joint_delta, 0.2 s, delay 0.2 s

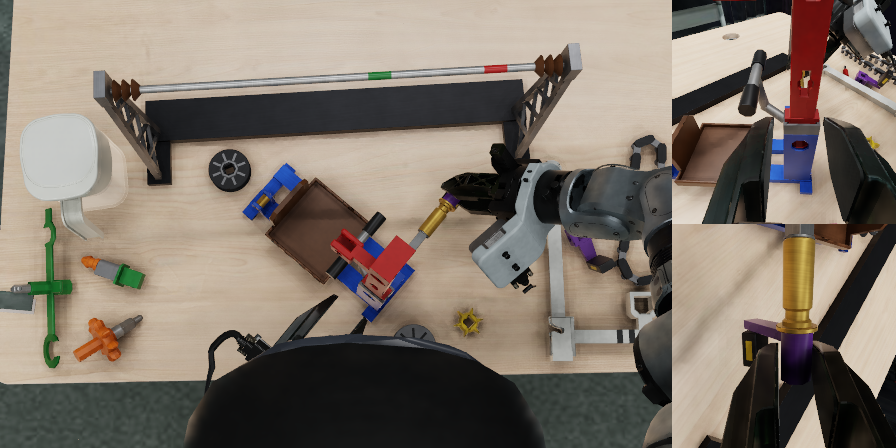R joints -52 -33 38 60 -72 -59 -4, 284 -100 74, 20 68 -71, 46 57 68, 15. L joints -3 49 -70 -13 -12 -23 33, 151 13 139, 76 -60 -24, -63 -78 -2, 28. Camera 109 20 821, 18 0 -98, 2 -100 0

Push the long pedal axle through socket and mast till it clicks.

R513497486476522503544485 L492488498507493505492501
